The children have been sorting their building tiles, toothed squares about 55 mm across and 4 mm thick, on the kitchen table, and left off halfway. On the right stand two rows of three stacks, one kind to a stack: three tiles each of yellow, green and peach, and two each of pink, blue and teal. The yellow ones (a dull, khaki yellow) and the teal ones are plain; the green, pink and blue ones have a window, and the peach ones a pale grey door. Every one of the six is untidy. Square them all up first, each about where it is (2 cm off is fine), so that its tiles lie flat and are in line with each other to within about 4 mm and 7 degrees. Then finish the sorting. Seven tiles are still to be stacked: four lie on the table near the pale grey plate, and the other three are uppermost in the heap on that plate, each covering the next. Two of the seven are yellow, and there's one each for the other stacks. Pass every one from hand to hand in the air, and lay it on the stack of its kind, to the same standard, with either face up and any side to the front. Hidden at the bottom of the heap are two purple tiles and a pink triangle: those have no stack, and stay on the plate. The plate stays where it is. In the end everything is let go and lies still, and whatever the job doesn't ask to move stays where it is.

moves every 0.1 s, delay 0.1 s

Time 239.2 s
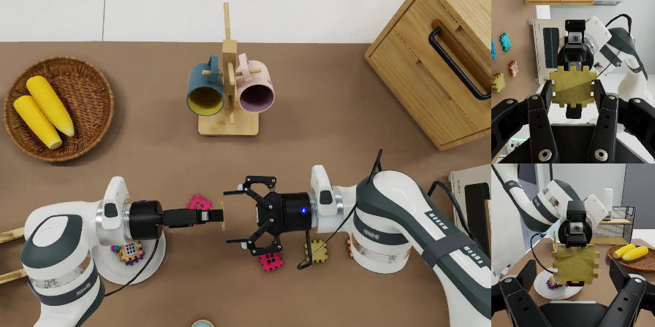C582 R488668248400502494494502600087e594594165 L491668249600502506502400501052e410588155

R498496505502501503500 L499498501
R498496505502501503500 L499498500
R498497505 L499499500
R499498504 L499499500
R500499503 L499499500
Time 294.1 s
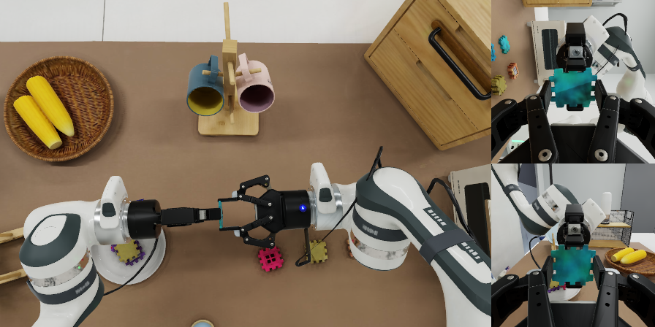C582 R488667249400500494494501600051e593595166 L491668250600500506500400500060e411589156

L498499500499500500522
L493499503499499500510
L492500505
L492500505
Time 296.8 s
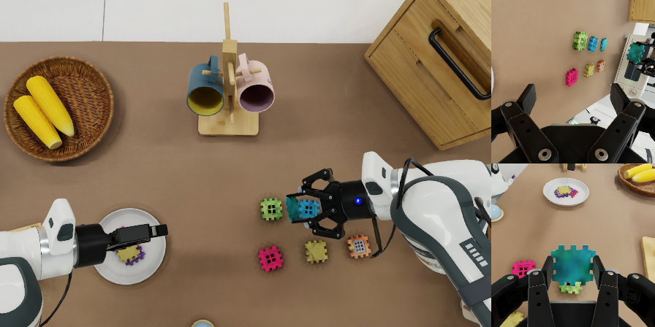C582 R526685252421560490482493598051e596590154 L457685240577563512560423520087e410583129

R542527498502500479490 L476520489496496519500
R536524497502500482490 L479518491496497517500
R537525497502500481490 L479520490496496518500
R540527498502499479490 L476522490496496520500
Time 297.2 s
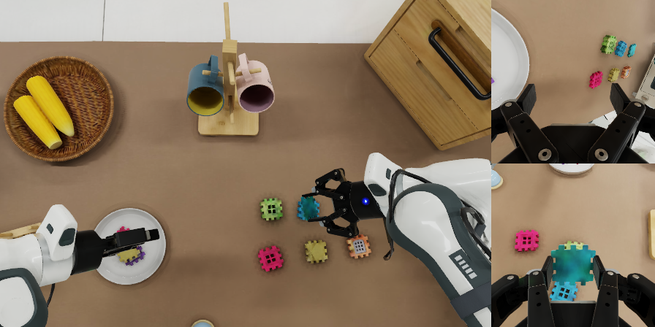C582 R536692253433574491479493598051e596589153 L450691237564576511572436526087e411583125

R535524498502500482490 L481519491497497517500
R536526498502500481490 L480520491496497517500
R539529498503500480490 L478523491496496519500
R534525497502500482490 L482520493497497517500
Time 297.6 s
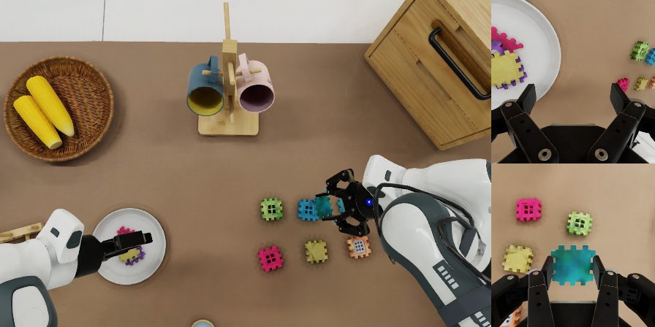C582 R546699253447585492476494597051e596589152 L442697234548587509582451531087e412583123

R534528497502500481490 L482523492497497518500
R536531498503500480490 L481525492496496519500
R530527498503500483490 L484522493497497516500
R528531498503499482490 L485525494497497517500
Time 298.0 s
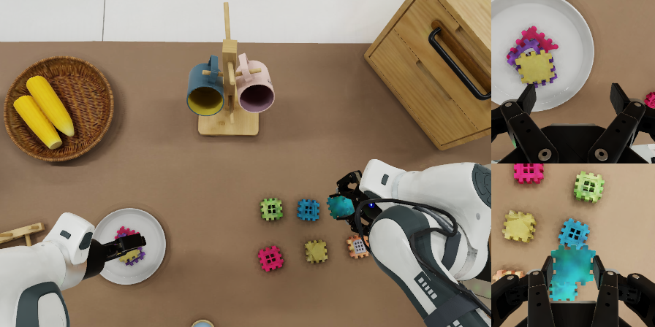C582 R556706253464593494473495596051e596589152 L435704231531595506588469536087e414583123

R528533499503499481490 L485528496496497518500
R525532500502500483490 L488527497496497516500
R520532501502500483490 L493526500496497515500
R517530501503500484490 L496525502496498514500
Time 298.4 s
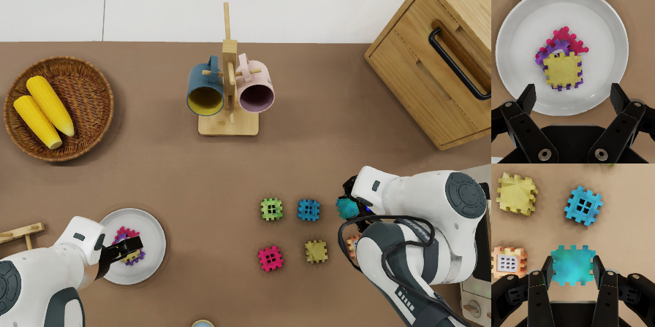C582 R564713253481598497471497596051e596589153 L429711228513599503590487541087e416584125

R513528502503500485490 L498523503497498513500
R510524501502500488490 L501519505498499510500
R507521501501500492490 L504515507499500506500
R506518501501501495490 L505513508
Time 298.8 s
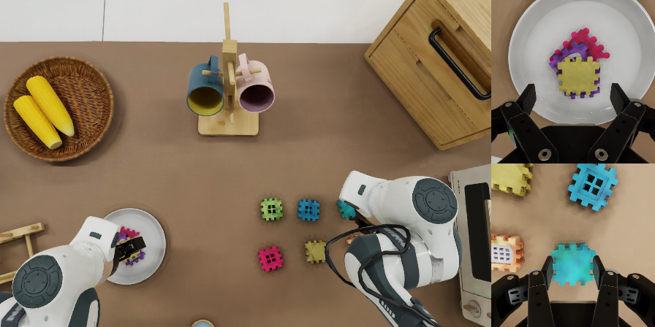C582 R567719253495600499469499595051e595590156 L426717226499600500590501544087e417584129

R506517501 L506512508
R506517501 L507511508
R505515501 L507510508
R504515501 L507510507
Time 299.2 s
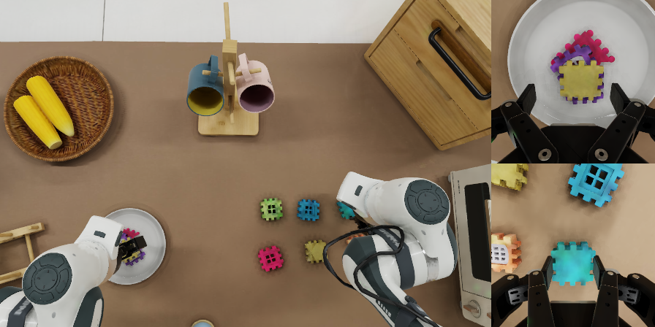C582 R568722253497600500469499595051e595591158 L426719226497600500590503544087e417584132

R503515500 L507510507
R502514500 L508509507
R502512500 L508507506
R502510500 L508506506
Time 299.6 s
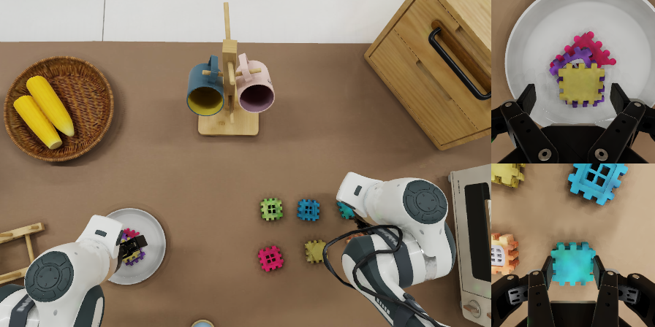C582 R568724253497600500469499595051e595591159 L426721226497600500590503544087e416584133

R502508500 L508504506
R502507500 L507504506
R502507500 L507504506
R502506500 L507504506
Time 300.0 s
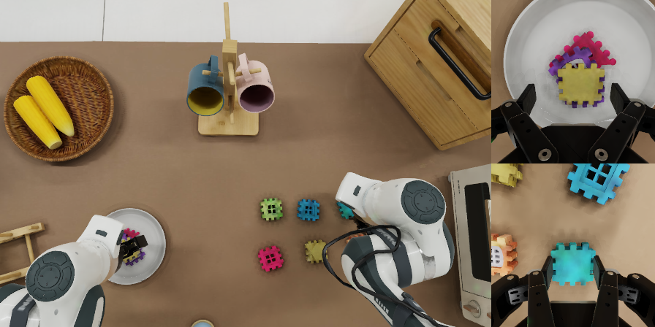C582 R569725253497600500469499595051e595592160 L426721226497600499590503544087e416584134

R502505500 L507504506
R501505500 L507504506
R501505500 L507503505
R501505500 L505502505
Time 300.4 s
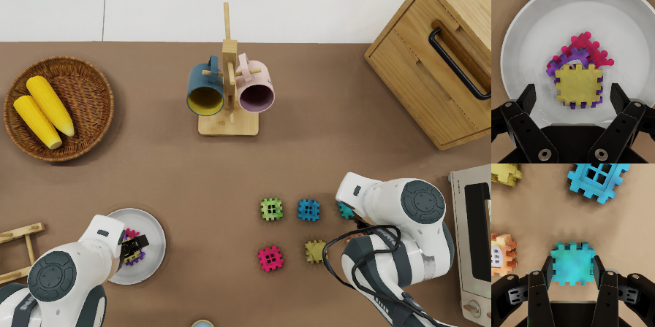C582 R569725253497600500469499595051e595592160 L426721227497600500590503543087e416584134

R501505500 L503501504
R501505500 L502500504
R501504500 L502499503
R501503500 L502499503
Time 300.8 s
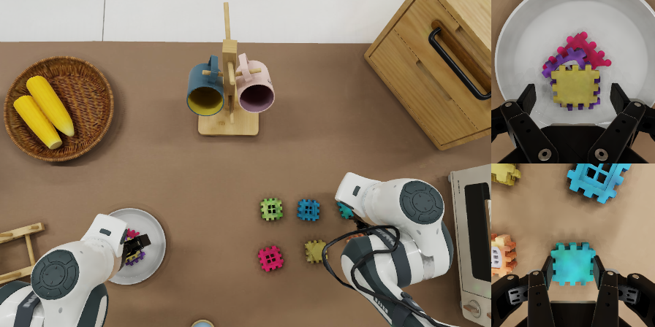C582 R569726253498600500470500595051e595592160 L427722227497600500590503543087e416584135

L502499503
L502499503
L502499503
L501499503
L501499502
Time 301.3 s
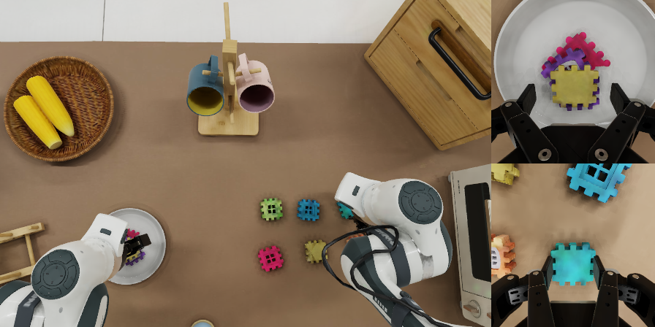C582 R569726253498600500470500595051e595592161 L427722228497600500590502543087e416584136

hold
hold
hold
R500500500500500500525 L500499500499500500460
R500500500500500500525 L500499500499500500460
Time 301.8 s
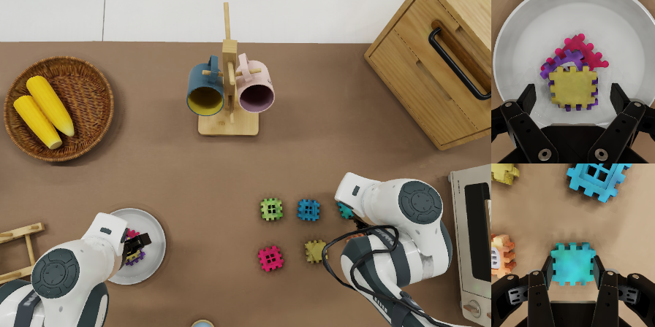C582 R569726253498600500470500595051e595592161 L427722228497600500590502543086e416584136

R500500500500500500525 L500500500499500500460
R500500500500500500514 L500500499499500500472
L500500499499500500488
L500500498499500500490
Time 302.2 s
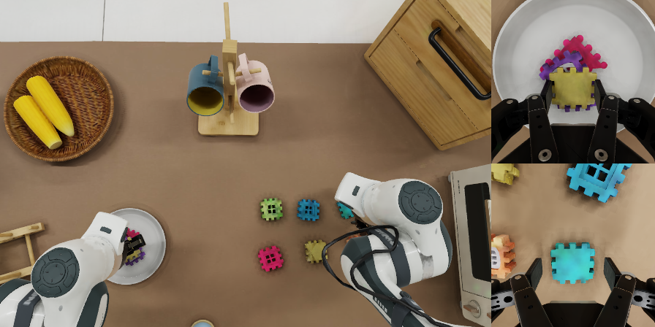C582 R569726253498600500470500595076e595592161 L428722228498600500590502543052e416584136

L500500498499500500490
L500500498499500500490
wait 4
R498490499499500503511 L501491499500500498490
R495479499499500505511 L503482499500500495490
R486465499497501513510 L509469502502502488490
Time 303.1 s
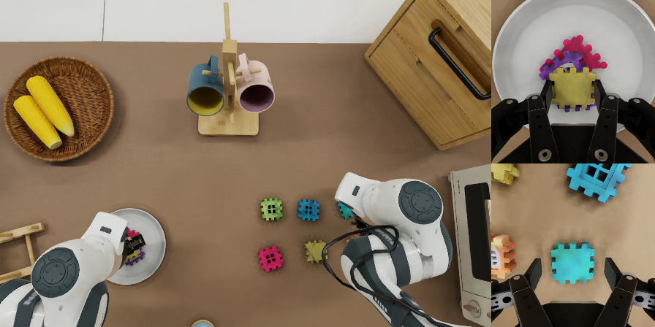C582 R569726253498600500471499596082e595592160 L428722228498600500590502543052e416584136

R478452497496501519500 L514457504505505481490
R470446496495500524500 L520451505507507477490
R464445495495500526500 L525449505508508475490
R458448494495499527500 L530451505509508474490
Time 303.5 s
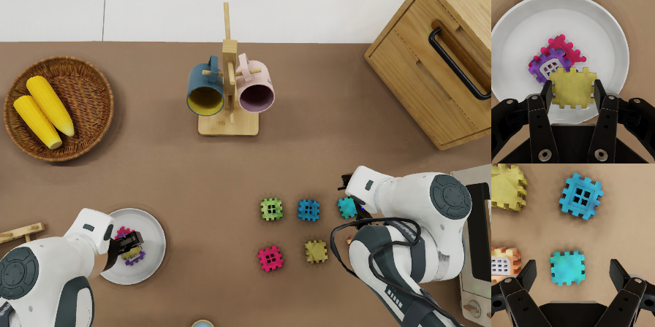C582 R563716254481598498476497597087e596590156 L432713231516599503589484542052e415584131

R454452493495499528500 L533453506509508473490
R451455494495499528500 L536457508509508473490
R450456495495499529500 L537458509509508472490
R449457496495499529500 L539460511510508472490
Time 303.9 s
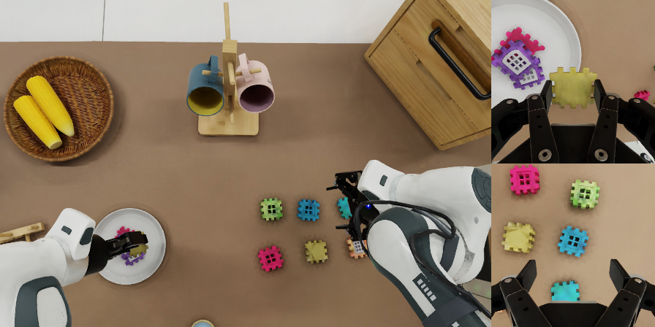C582 R550703252456590494480496598087e596589152 L441700234541591508584459536052e414583125

R448457496496499529500 L539461512510508472490
R449459497497499528500 L539464512510507473490
R450461498498499527500 L537467513509507474490
R461468499499498522500 L529476512507506480490
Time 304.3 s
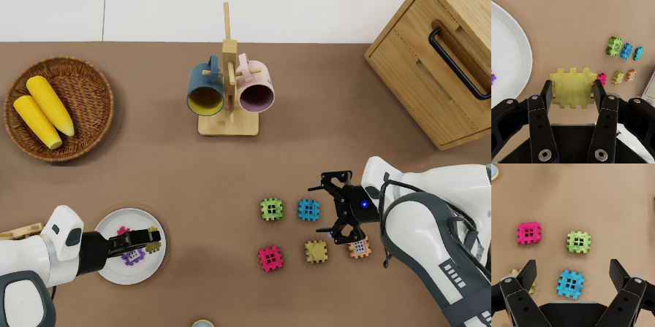C582 R536693251434575492485497599087e596589151 L452690237564576511571435527052e412583125

R461469500499498522500 L528478513507505480490
R458468500499499524500 L531477515508505479490
R463472502499499522500 L527480513507504482490
R461471502499499522500 L528480514508504481490
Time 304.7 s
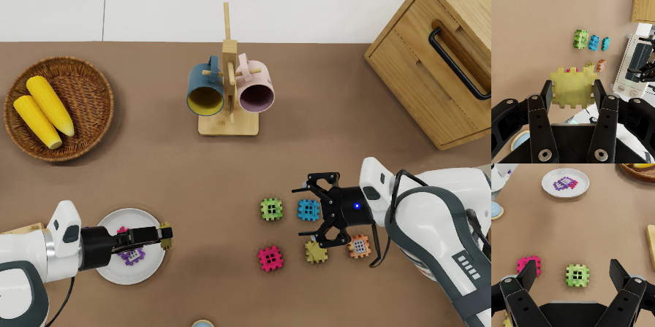C582 R525687250421561491487498599087e596589152 L461683239578561511558421521052e410583129

R458470502499499524500 L530478515508505479490
R463472503500499521500 L526481514507504482490
R461471503500499522500 L527482515508504481490
R458469504500500524500 L530480516508504479490
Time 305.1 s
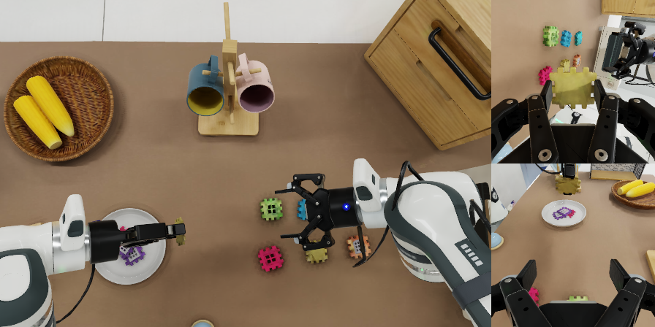C582 R515681249412546491490500599087e595590154 L470678242588546510544411515052e410583134

R463471504501500522500 L525483514508503482490
R461472504501500522500 L526484515508502481490
R461472504501500522500 L526484515508502482490
R461473504501500522500 L526485515507502482490
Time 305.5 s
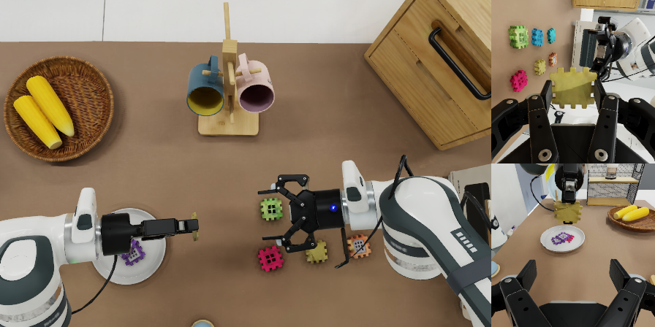C582 R505676248405529492492502600087e595591157 L478673244596528508527404510052e410584141

R465475504502501521500 L523488514507502483490
R470477505502501520500 L519490513507502484490
R475479506502501518500 L516492512507501486490
R480480507503501517500 L512494511506500488490
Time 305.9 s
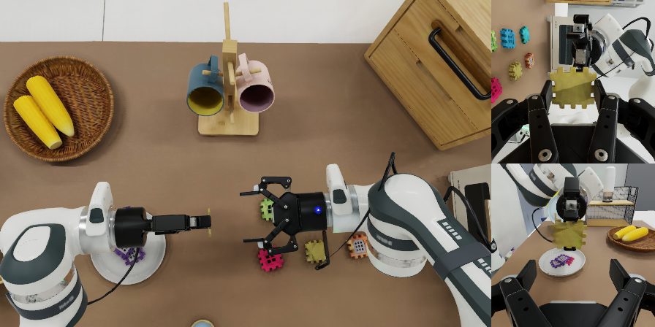C582 R496673247401514493493504600087e594592161 L485669246599512505512401506052e410586149

R483481507503501515500 L510495510506500490490
R484482507504501512500 L509496509505499493490
R485482506504500509500 L509496508504499495490
R485481506505500507500 L509496507504498497490
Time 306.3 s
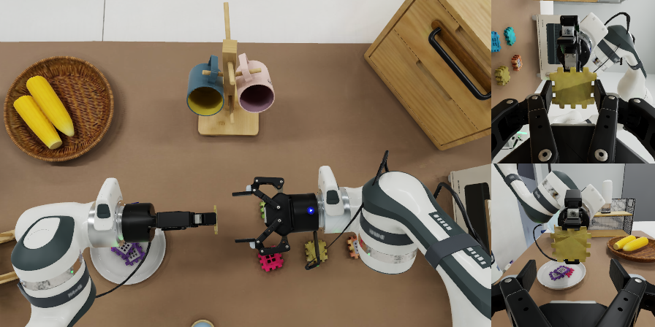C582 R492672247400506494494505600087e594594165 L488669248600503504503400504052e410588154

R484481506505500507500 L510495506504498498490
R487482506505501506500 L507496505504498498490
R490485507504501506500 L505498505504498499490
R493486507504501505500 L502499506503497499490
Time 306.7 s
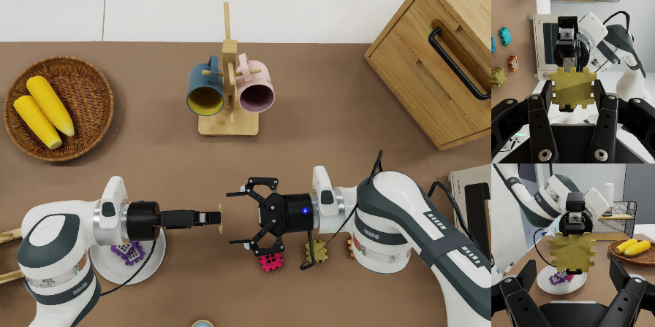C582 R489671247400504493493504600087e593594165 L491668248600502503502400503052e411588155

R494487508504501505500 L501499506503497499490
R494487508505501505500 L501500506503497499490
R494487508505501505500 L501500505503497499490
R494487508504501505500 L501500505503497499490
R495487508504501505500 L501500505503497499490
R495487507504501505500 L501500505503497499490
R495487507504501505500 L501500505504498499490
R495487507505501505500 L501500504503498500490
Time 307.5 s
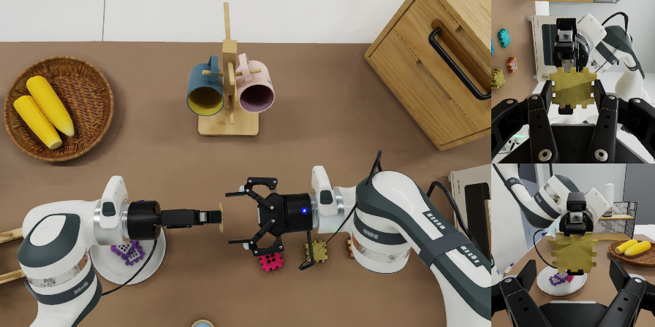C582 R489671247400504493493505600087e593594165 L491667248600501504501400502052e411588155

R495487507505501505500 L501501502
R495487507505501505500 L500500502
R495487507505501505500 L500501502
R495487507504501505500 L499501502
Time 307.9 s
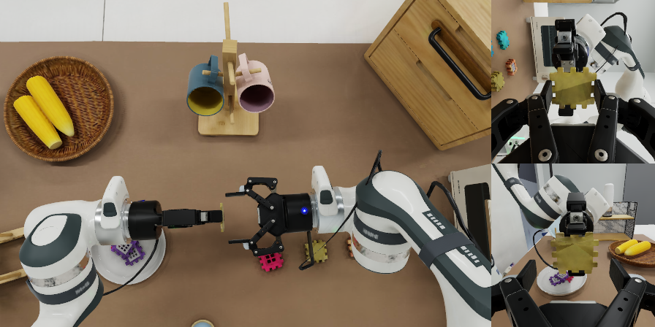C582 R489670247400504493493504600087e593594165 L491667249600500504500400501052e411588156

R495488506503501504500 L499501502
R497492504502500503500 L499501502
R499494503502500503500 L499501502
R499495503502500503500 L499501502
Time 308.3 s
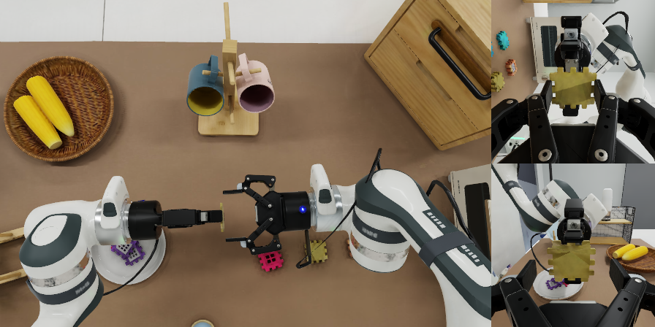C582 R488669248400502494494502600087e593595166 L491667249600500505500400501052e411588156

R500495502501500503500 L499501502
R500495502
R500494502
R500494502
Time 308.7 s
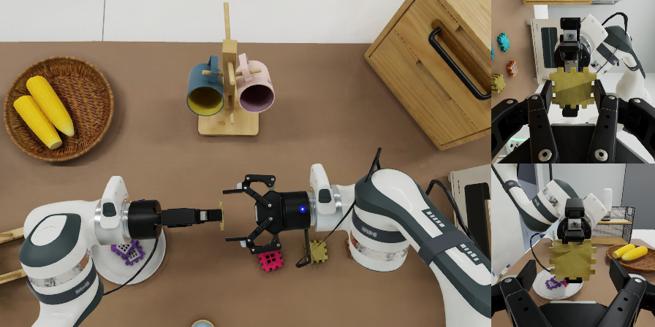C582 R488669248400502494494502600087e593595166 L491667249600501505501400500052e411588156

R500494502
R500494502
R500495502
R501496501
R501498501
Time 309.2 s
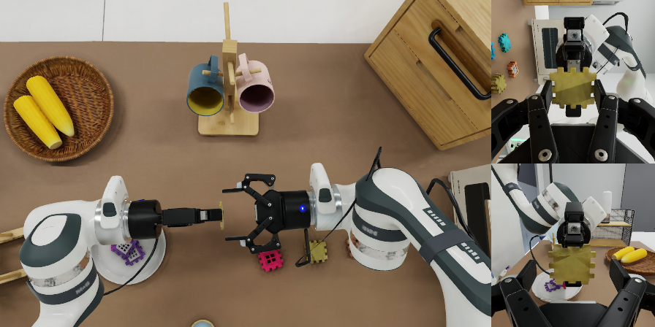C582 R488668249400500494494501600087e593595166 L491668249600501506501400500052e411588156

hold
hold
hold
R500499499501500500460
R500499499501500500460
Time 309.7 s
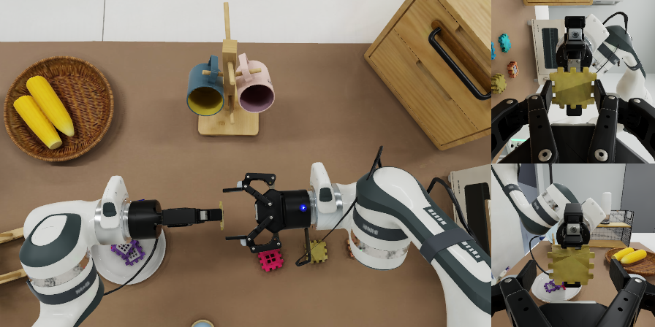C582 R488668249400500494494501600086e593595166 L491668249600501506501400500052e411588156

R500499499500500500460
R500499500500500500474
R500500500500500500489 L501499497
R500500500500500500489 L501499497
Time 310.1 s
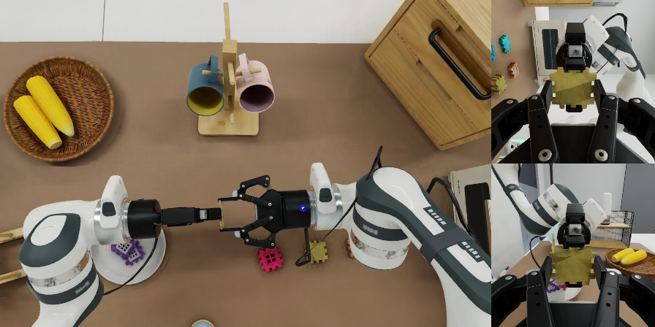C582 R488667249400500494494500600053e593595167 L491668250600501506501400500052e411588156

R500500500500500500489 L501499497
L501500497
L501500497
L501500497
L501500497
L501500497
L501500497
L501500497
L501500498
L501500498
L501500498
L501500498
L501500498
L501500498500501500535
L501500498500501500535
L501500498500501500535
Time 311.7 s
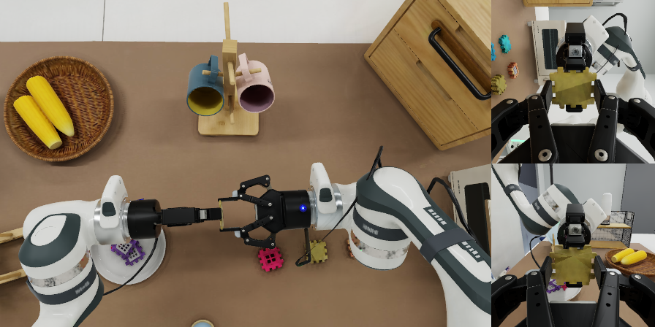C582 R488667249400500494494500600053e593595167 L491668250600501506501400500058e411588155

L499500499500500500524
L496500501500499500512
L495500502
L496500503
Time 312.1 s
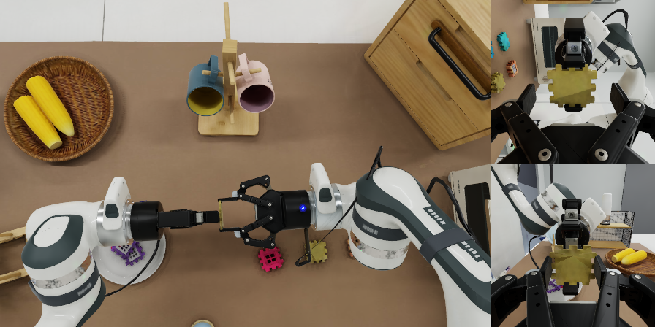C582 R488668249400499493493500600053e593595167 L492667248600501505501400500087e411588155

L496501503
L496501504
L496501504
L496501504
L496501504
R509502499500501496490 L493501504
R517504498500501493490 L490500504
R529510493501500486490 L485500503
R538516487501499478490 L482499501
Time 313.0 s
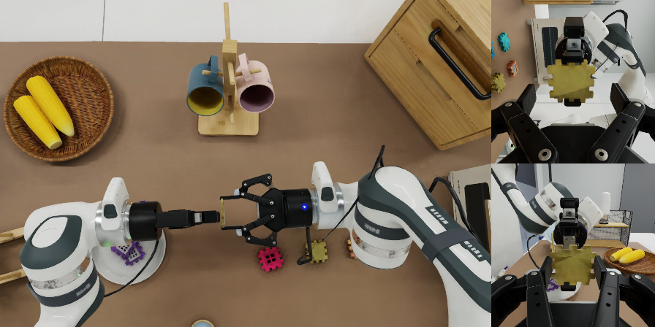C582 R489668250400501494494500600053e594595166 L491667249600501506501400500087e411588155

R544519481501500473490 L480497499
R546520477500500471490 L479496497
R546521474500501471490 L479494496
R546522473500501470490 L480493495
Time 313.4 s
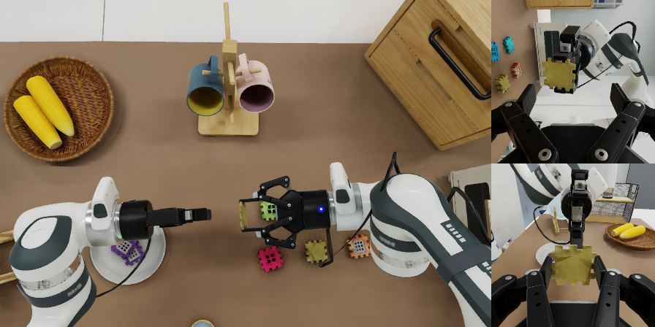C582 R500675248403524493492498600053e594591159 L486668250600502508502400500087e410588154

R546525473500502470490 L480492495
R546526474500502471490 L480491495499503499500
R545527474500502471490 L481490495499503499500
R545527475500502471490 L481489495498502499500
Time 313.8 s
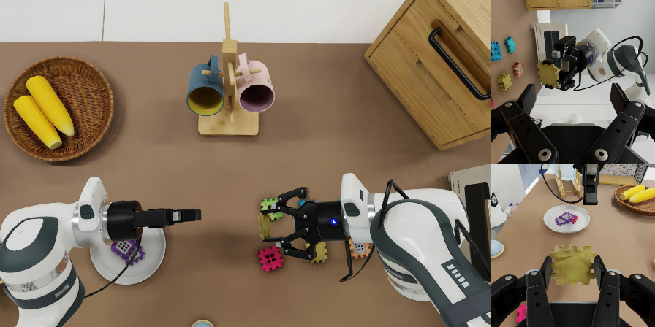C582 R511682242413549493491498600053e594588148 L481666250600502507502400499087e409587153

R544528476501503471490 L481489495498502499500
R542528476501503472490 L481488494497502498500
R540530475501503472490 L481488494497502498500
R539530475502503471490 L482488495497502499500
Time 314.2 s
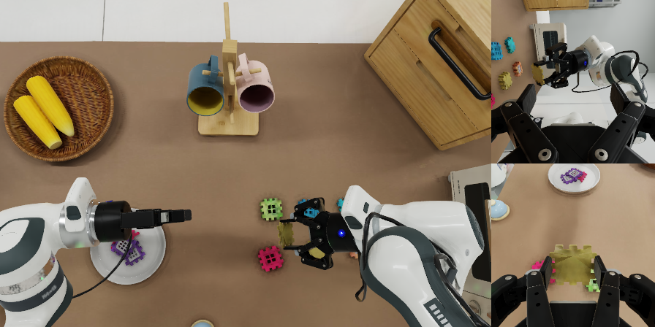C582 R523691238430571494490499599053e593586141 L477664249600502507502400497087e408587151

R538531477502503471490 L482487495497502499500
R538532478502503471490 L482487495497502499500
R537533479503503472490 L482486495496502499500
R537534481503503472490 L482487495496502499500
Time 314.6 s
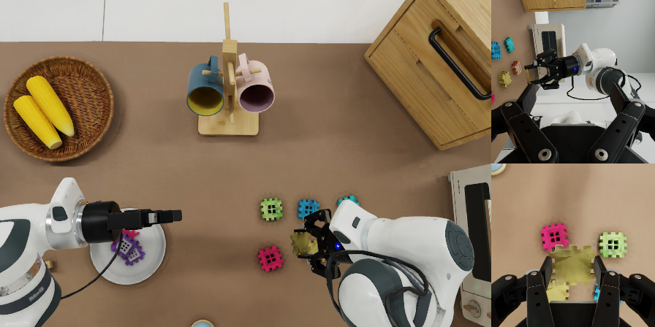C582 R532702232452587495489500599053e591586136 L472661249600501508502400497087e407586149

R534534483503503473490 L483487494496502499500
R531532486503504475490 L484488494497502499500
R525525490503504480490 L487490495497502499500
R520523493503504482490 L488491495497502499500
